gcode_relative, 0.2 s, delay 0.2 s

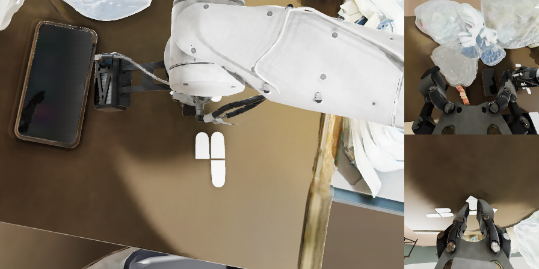R 381 68 14, 6 -6 -100, 100 -3 6, 16. L 455 342 250, 77 -22 -59, -27 -96 1, 120. Camera 157 214 880, 18 -18 -97, -3 -98 18

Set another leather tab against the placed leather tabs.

T1 G91 G1 X-4.1 Y0.4 Z7.7 A0.4 B0.1 C4.8 S12.9
